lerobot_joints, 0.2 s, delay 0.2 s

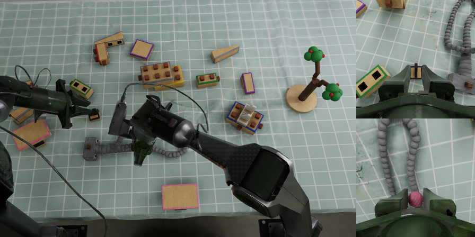R joints 55 118 -94 5 60 -26, 251 81 66, 4 18 -98, -98 21 0, 24. L joints 14 109 -68 -47 65 -65, 367 244 71, 16 -63 -76, -97 -24 0, 20. Camera 3 -12 856, 38 -1 -93, -3 -100 0
{"right_j1.pos": 54.7, "right_j2.pos": 118.2, "right_j3.pos": -94.0, "right_j4.pos": 5.4, "right_j5.pos": 60.2, "right_j6.pos": -26.3, "right_grip.pos": 24, "left_j1.pos": 13.8, "left_j2.pos": 108.8, "left_j3.pos": -67.9, "left_j4.pos": -46.9, "left_j5.pos": 64.6, "left_j6.pos": -64.5, "left_grip.pos": 20}

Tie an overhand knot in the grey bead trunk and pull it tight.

{"right_j1.pos": 56.9, "right_j2.pos": 117.2, "right_j3.pos": -82.9, "right_j4.pos": 5.4, "right_j5.pos": 50.8, "right_j6.pos": -24.4, "right_grip.pos": 0, "left_j1.pos": 13.8, "left_j2.pos": 108.8, "left_j3.pos": -67.9, "left_j4.pos": -46.9, "left_j5.pos": 64.6, "left_j6.pos": -64.5, "left_grip.pos": 19}
